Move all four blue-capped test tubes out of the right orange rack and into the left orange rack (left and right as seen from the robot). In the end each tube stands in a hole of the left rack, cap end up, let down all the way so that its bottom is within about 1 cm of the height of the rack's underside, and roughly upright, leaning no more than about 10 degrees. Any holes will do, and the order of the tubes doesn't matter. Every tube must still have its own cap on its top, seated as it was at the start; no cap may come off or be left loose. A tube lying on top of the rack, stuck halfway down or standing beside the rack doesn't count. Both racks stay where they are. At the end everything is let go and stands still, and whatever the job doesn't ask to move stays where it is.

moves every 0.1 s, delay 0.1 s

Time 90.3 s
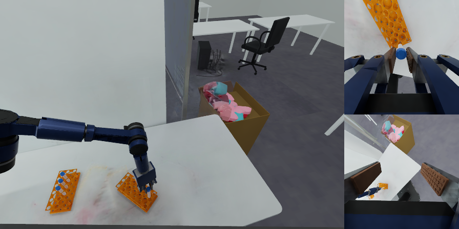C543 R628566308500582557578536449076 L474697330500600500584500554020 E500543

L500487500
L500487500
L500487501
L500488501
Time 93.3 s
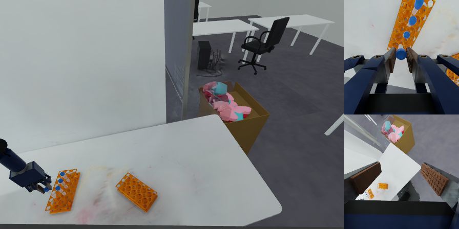C543 R628566308500582557578536449076 L353698330500600500584500555020 E500543

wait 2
L500505501501500500490
L500510501502500500490
L501513500
L501514500501500499490
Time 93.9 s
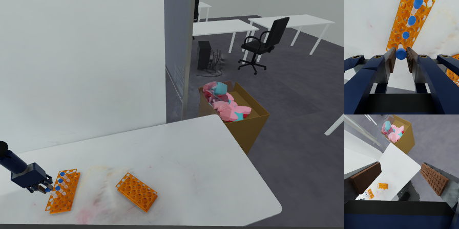C543 R628566308500582557578536449076 L354702331501600502584499554020 E500543

L501515500
L500515499
L501514500
L501514500
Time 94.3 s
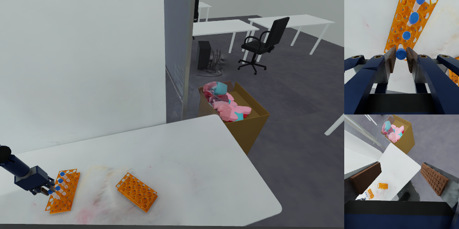C543 R628566308500582557578536449076 L354707331501600502584498555020 E500543

L500514499
L500514499
L501514500
L501515500
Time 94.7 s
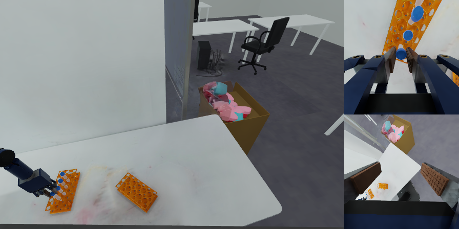C543 R628566308500582557578536449076 L354713331501600502584498555020 E500543

L500513499
L500511499
L501507500
L501505500
